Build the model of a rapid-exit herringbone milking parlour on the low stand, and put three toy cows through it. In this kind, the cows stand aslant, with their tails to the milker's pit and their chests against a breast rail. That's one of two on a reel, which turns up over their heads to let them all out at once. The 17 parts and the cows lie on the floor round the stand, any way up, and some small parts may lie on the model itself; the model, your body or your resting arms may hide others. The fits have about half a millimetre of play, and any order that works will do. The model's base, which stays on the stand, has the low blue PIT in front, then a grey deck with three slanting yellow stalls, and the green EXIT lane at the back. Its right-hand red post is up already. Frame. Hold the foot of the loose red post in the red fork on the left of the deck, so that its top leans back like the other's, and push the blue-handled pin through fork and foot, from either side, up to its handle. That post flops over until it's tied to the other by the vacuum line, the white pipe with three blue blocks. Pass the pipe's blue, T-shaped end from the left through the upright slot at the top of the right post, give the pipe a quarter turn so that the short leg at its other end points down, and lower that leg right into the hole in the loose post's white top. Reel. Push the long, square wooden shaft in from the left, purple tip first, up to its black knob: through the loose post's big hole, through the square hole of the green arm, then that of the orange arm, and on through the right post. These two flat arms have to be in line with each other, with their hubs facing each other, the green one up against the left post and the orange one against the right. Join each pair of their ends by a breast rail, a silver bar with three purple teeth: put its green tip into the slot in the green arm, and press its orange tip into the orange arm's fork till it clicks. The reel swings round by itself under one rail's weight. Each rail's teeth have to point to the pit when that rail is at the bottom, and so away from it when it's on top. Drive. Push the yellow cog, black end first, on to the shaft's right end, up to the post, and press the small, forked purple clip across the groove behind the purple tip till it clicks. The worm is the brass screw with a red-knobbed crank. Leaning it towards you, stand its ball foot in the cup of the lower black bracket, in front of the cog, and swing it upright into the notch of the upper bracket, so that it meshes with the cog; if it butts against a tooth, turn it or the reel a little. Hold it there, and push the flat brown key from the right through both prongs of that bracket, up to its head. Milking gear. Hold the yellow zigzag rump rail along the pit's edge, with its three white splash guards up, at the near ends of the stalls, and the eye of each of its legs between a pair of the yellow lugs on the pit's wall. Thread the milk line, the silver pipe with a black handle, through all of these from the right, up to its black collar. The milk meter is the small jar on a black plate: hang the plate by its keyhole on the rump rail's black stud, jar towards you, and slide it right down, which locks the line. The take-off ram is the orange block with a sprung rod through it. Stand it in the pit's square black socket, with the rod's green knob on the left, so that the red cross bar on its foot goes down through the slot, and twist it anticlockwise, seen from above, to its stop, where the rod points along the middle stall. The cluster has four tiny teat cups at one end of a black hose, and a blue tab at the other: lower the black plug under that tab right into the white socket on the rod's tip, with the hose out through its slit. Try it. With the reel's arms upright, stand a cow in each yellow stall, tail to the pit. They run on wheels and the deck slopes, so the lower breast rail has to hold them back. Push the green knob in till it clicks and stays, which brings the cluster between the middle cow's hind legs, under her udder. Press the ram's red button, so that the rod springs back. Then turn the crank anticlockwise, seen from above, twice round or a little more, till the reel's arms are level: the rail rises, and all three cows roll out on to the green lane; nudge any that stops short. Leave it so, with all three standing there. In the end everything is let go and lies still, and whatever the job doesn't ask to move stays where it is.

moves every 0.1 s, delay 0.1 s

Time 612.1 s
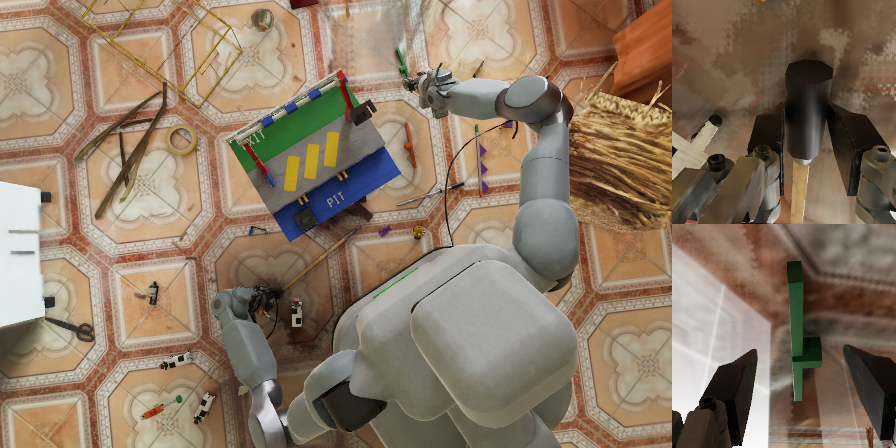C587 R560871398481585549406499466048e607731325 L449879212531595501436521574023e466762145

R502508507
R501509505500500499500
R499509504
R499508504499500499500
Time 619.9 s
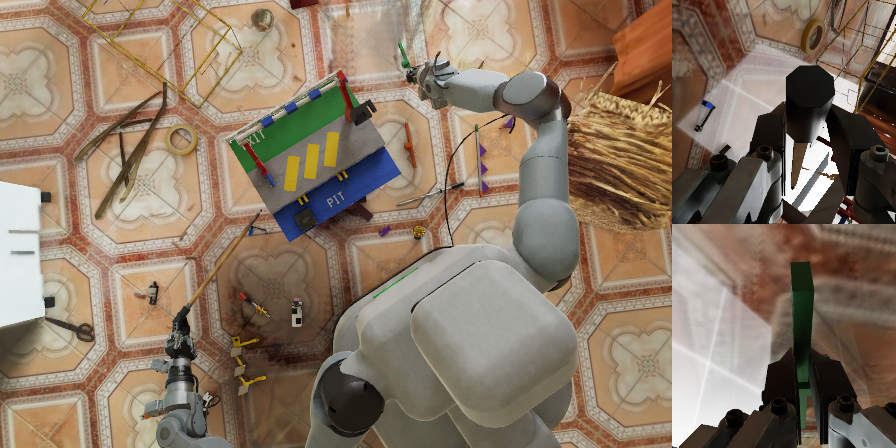C587 R559866403483586548406501465008e606728326 L390804209481554582461419544022e478724109

L480472536513500509490
L480470539513500510490
L483476534512500508490e481503509
L485482528510500507490e476496508
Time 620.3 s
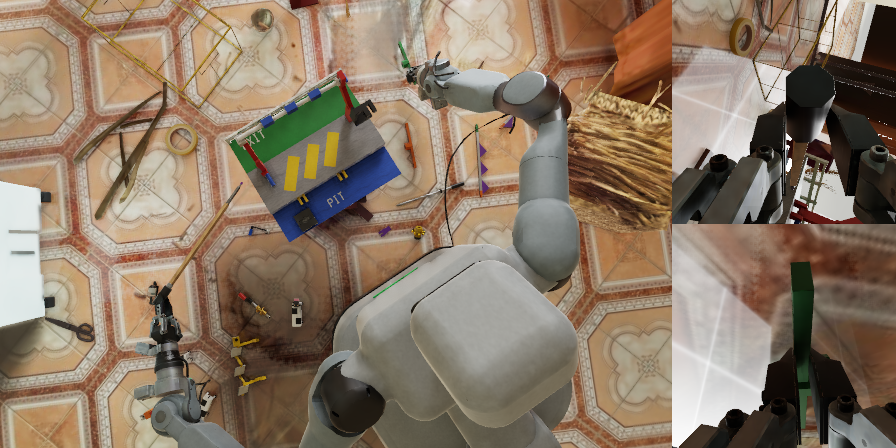C587 R559866403483586548406501465008e606728326 L382791224475534590473408527022e473730113

L487489526508500507490
L486489526509500507490
L484487527510500508490e475504515
L482488527509500508490e471499517
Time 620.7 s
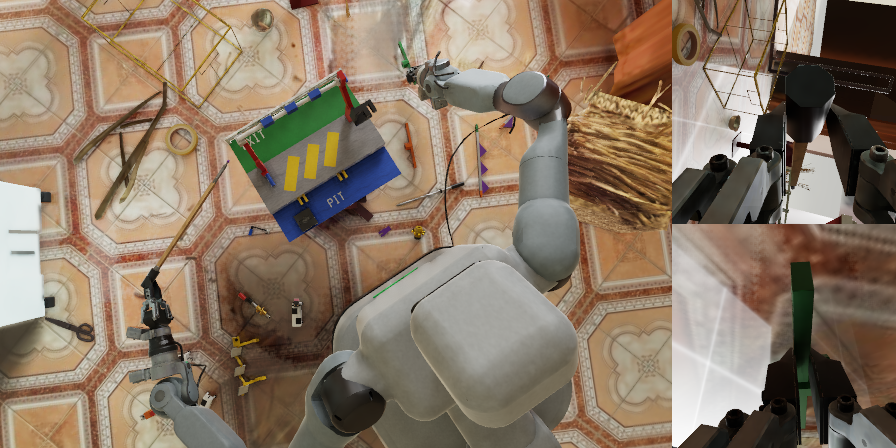C587 R559866403483586548406501465008e606728326 L376785236472518594483402513022e465733118

L485492527508501508490
L484492525509500508490
L488495515505500504490e482502514
L489496512504500504490e481496512
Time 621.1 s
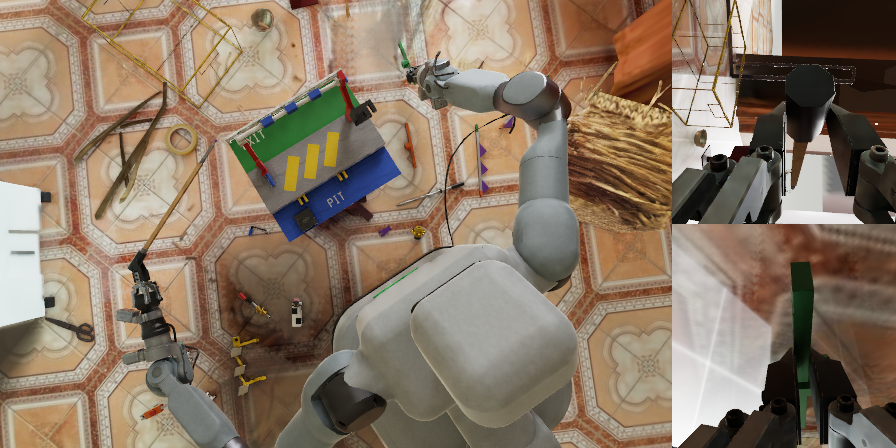C587 R559866403483586548406501465008e606728326 L370780246472503596494400501022e457737126

L490496514504500505490
L491498514505500504490
L491497511504500504490
L492498508503499503490e487498510
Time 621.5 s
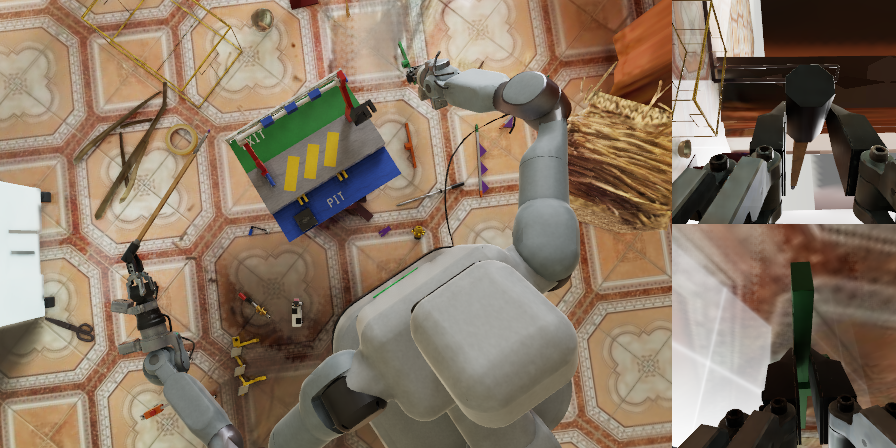C587 R559866403483586548406501465008e606728326 L367778252472495596500400495022e452739131

L494497506503499502490e486494508
L496500506501501502490
L495499505502500502490
L494497505502500503490
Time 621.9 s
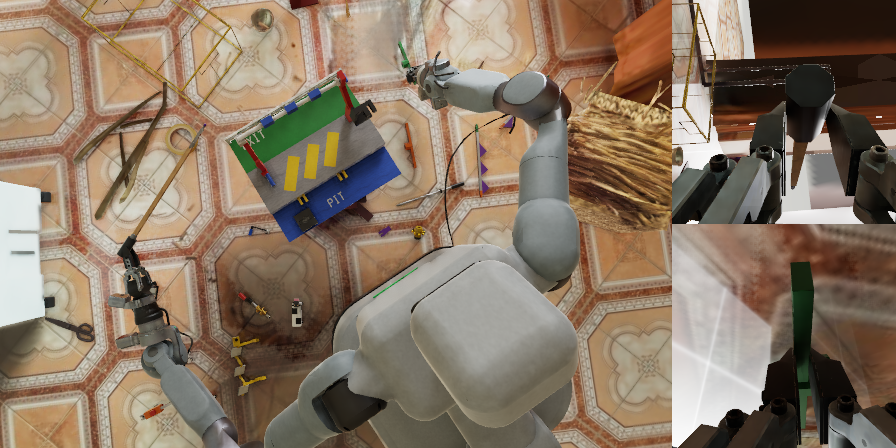C587 R559866403483586548406501465008e606728326 L365777255472490596503400491022e448739135

L496499505502500502490e492499508
L496498503e491494505
L498501501
hold
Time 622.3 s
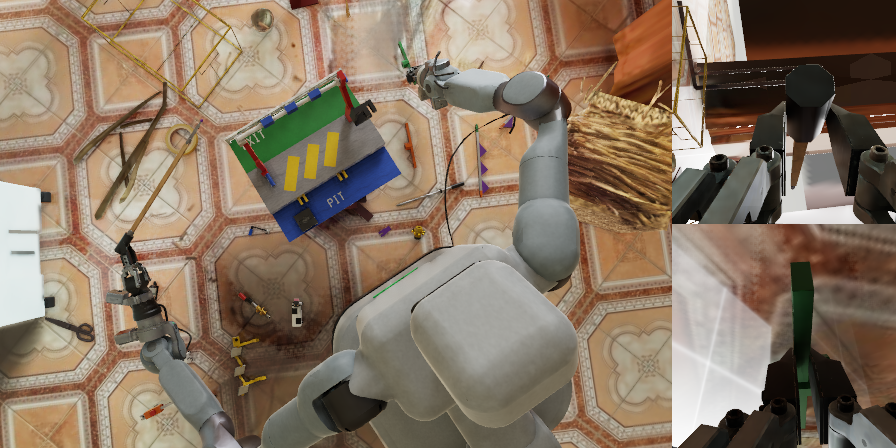C587 R559866403483586548406501465008e606728326 L364777257472487595505401488022e446739137

L498499499
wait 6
L508499493500503501490
L515498487500506502490
L516501479500507502490
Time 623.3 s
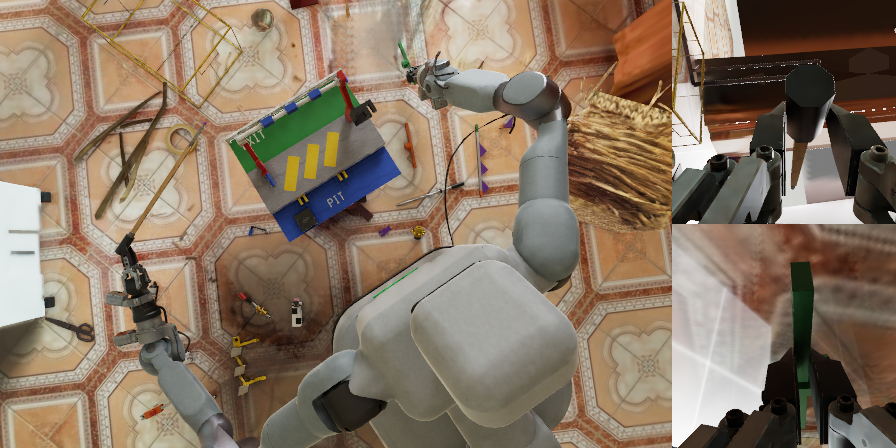C587 R559866403483586548406501465008e606728326 L366776255476487596506401488022e446738137

L515501475501507501490e492481495
L507503482500504500490e491483498
L508506486498505500490
L511504486498506500490
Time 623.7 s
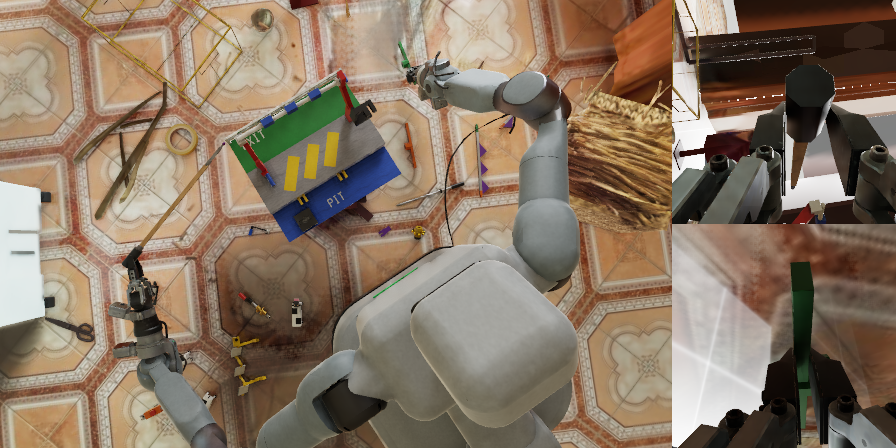C587 R559866403483586548406501465008e606728326 L371775248485485598507401486022e443731135

L508503485498505500490
L507503488499504500490e492487501
L506504491499503499490e491487502
L506504493498503500490
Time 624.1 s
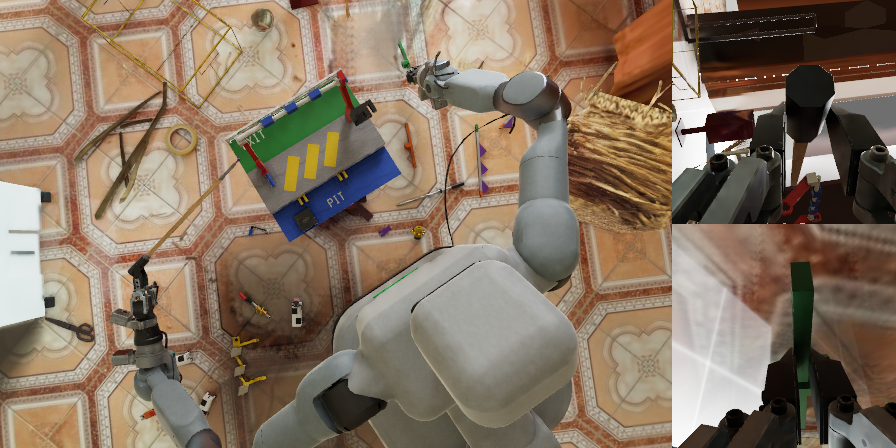C587 R559866403483586548406501465008e606728326 L374776242491486599507401487022e441727135

L505502494
L504502493499502499490
L505502494
L505502493499502499490
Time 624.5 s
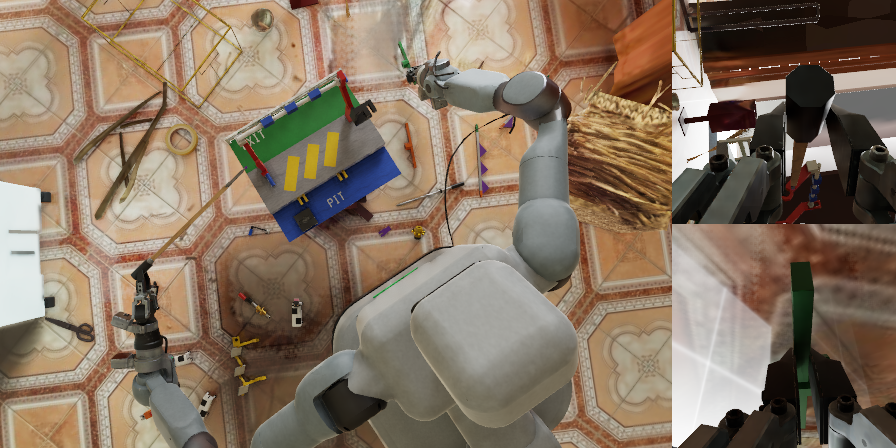C587 R559866403483586548406501465008e606728326 L376776240495487599506401488022e440725135

L504502496e495492502
L501502498e495494503
hold
hold
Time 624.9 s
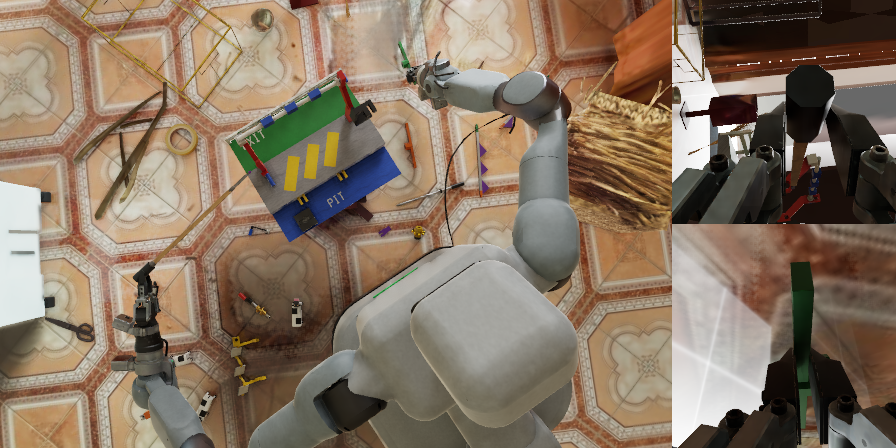C587 R559866403483586548406501465008e607728326 L378776239496488599505401488022e439723135

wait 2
R499488498496504503493
R497476496492508506493
R492464498491510509493
R488462494489511511493
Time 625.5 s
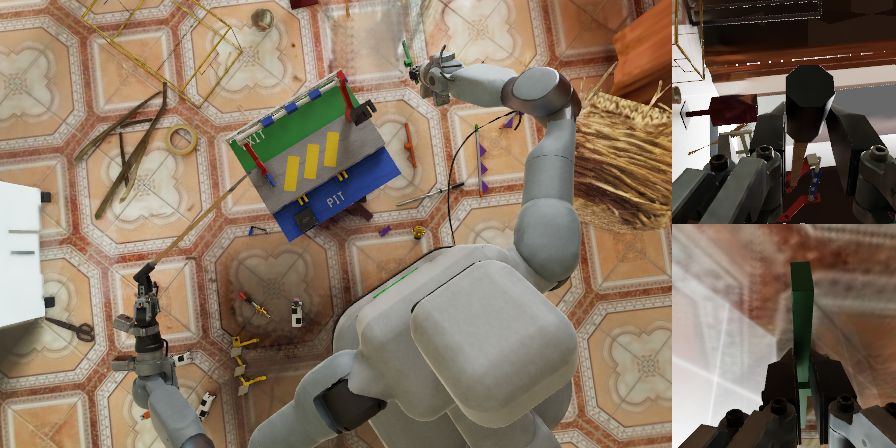C587 R561862402483588543404496471008e610725327 L378776239496488599505401488022e439723135

R489462492489511511493
R488461492490511511493
R486462489489511511493
R486462488489511511493
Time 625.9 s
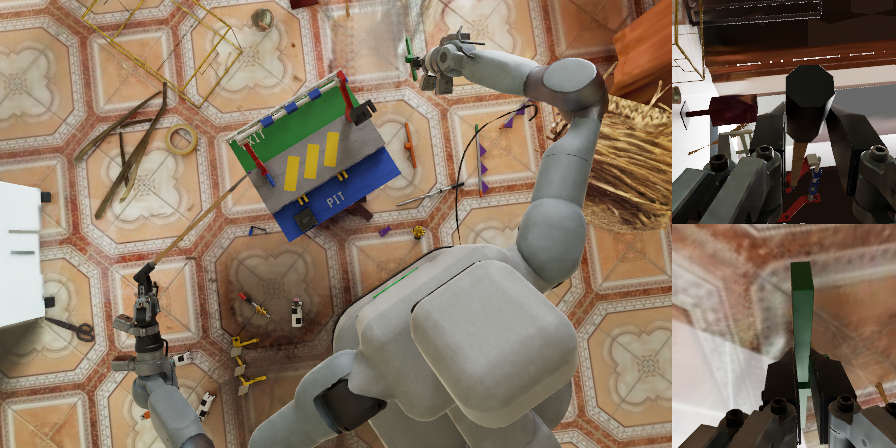C587 R559848398476592532403478490008e620716327 L378776239496488599505401488022e439723135

R485463488490511511493e523491492
R484464486490512511493e523494491
R481465481489512511493
R481466479489511511493
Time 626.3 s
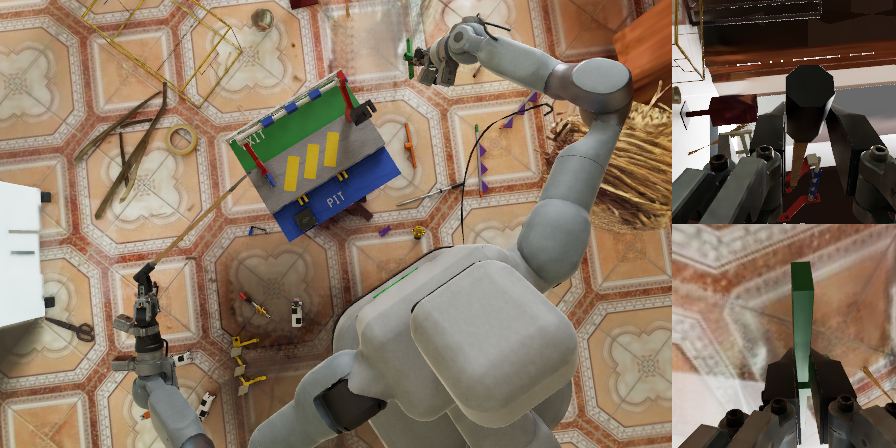C587 R554832392466591522409462516008e630710323 L378776239496488599505401488022e439723135

R477465477490511511493
R476466474491512510493
R475467470490511510493
R476467468490511511493
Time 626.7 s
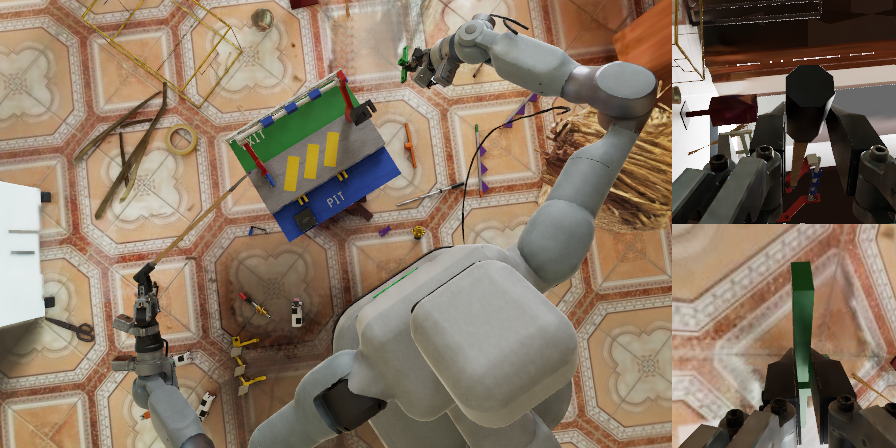C587 R546819382456588515421454539008e637707319 L378776239496488599505401488022e439723135

R480466469491512511493e522497485
R483466467490512510493e522497483
R486466466490511510493
R488466467490511511493
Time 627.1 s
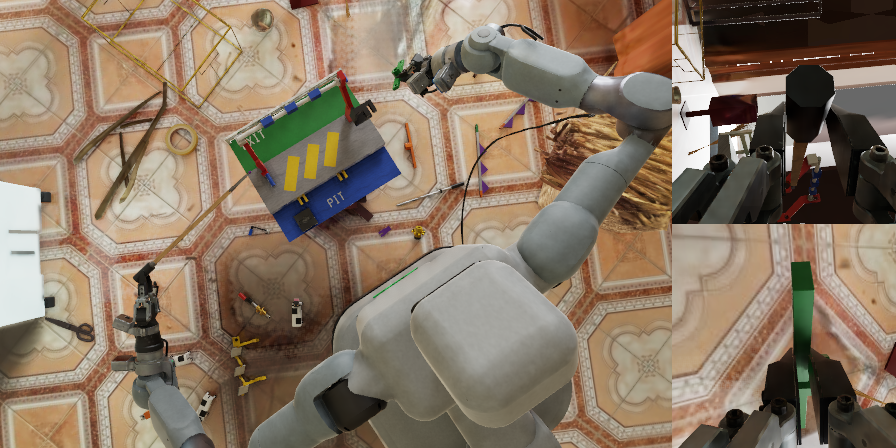C587 R540806370445583512438451561008e646704313 L378776239496488599505401488022e439723135

R492465467490512511493
R495465467490512510493
R497465467490511510493
R498466467490511510493
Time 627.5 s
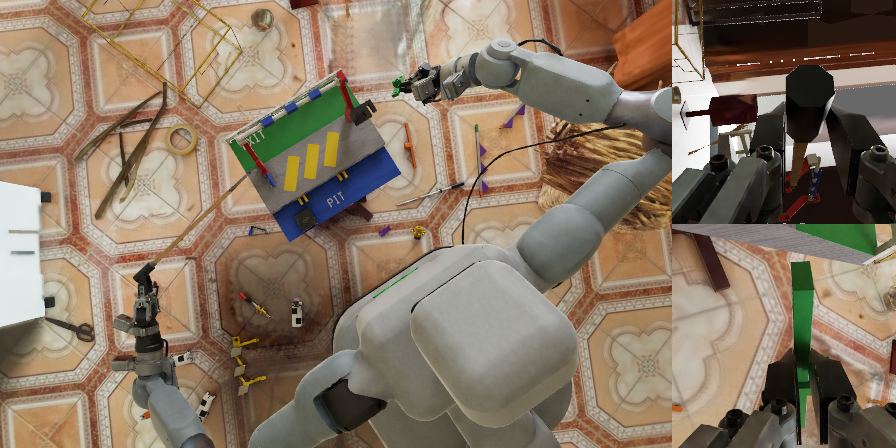C587 R538792357435576511459453578008e656700304 L378776239496488599505401488022e439723135

R498470469490511510493
R497473470491511511493
R497477471490511510493
R498481470489511510493
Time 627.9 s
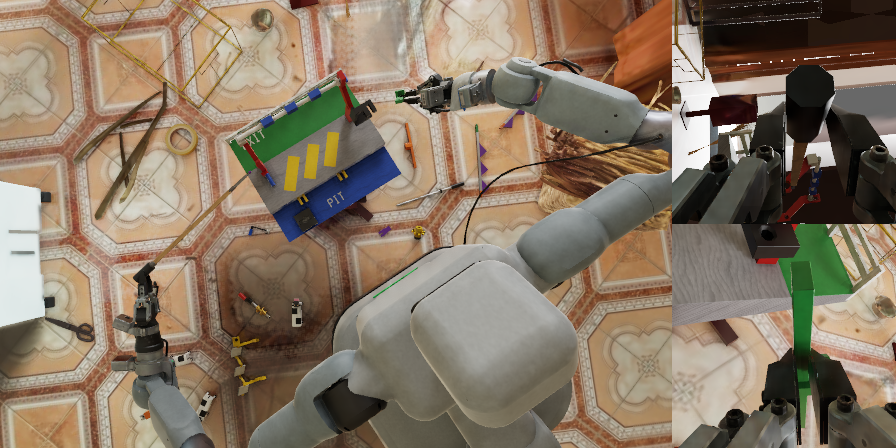C587 R538780346426566513481461590008e664694294 L378776239496488599505401488022e439723135

R496484472490511510493
R496486473490511510493
R494487473489511511493
R495489474489511511493
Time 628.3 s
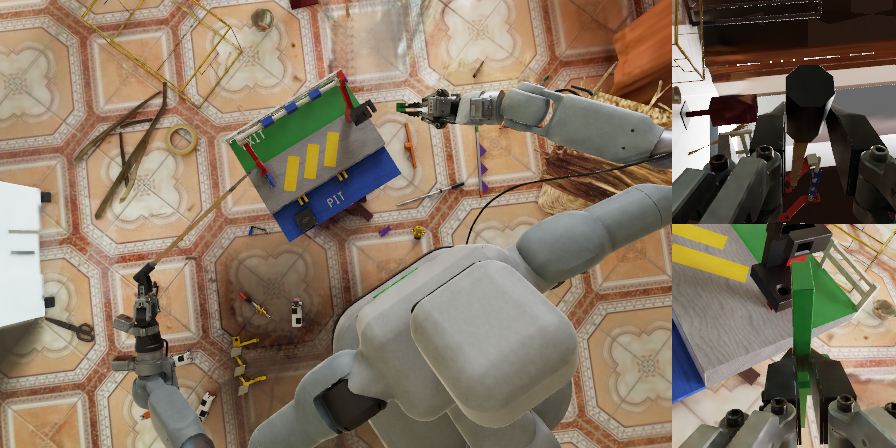C587 R537773337420557518503474597008e668690285 L378776239496488599505401488022e439723135

R494491474490511510493e503487491
R494492475489511510493e501487494
R493493474489511511493
R494494477490512511493
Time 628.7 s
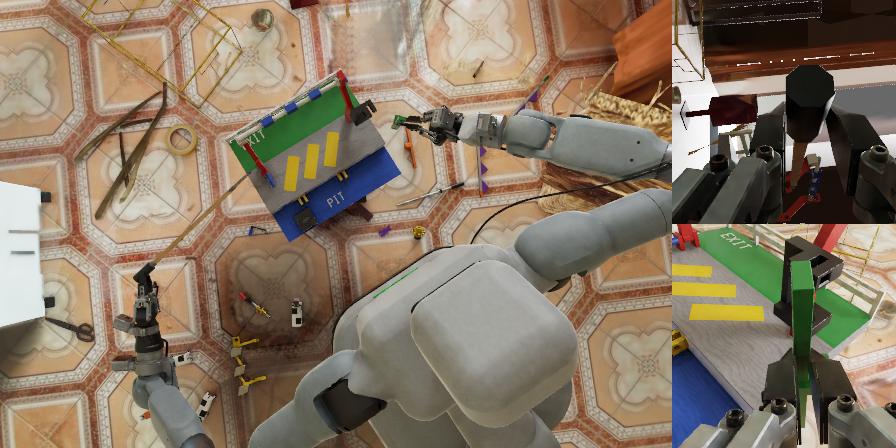C587 R535769328415547525524491597008e669686282 L378776239496488599505401488022e439723135

R482499479494509509493
R471502484499507507493
R464503484501506507493
R464504486501507506493
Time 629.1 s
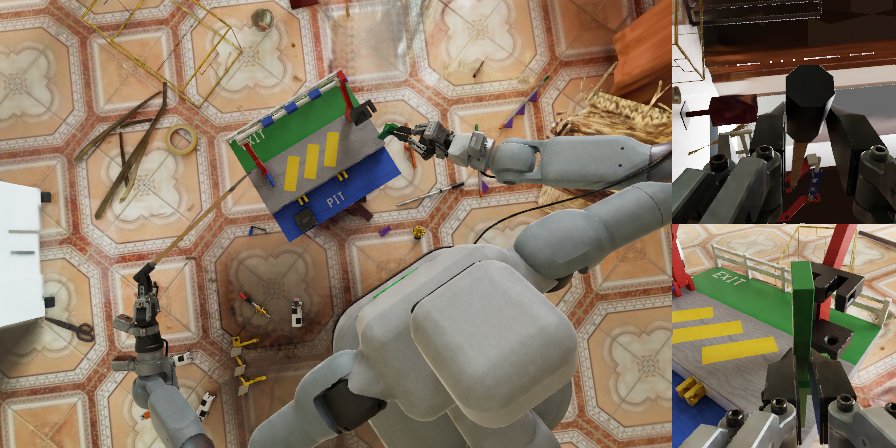C587 R527768323415537536539499592008e666690289 L378776239496488599505401488022e439723135

R464505486501506506493
R464504486502506506493
R465505488502507506493
R465505488502507506493
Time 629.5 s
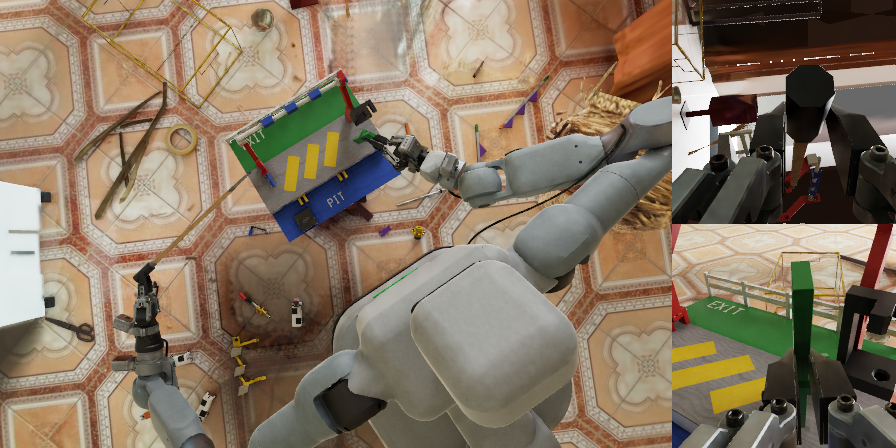C587 R513770319416528547549499587008e653707306 L378776239496488599505401488022e439723135

R466506489502507506493e458555519
R465507489502506506493e457556511
R466506492503509506493
R466505493504511505493
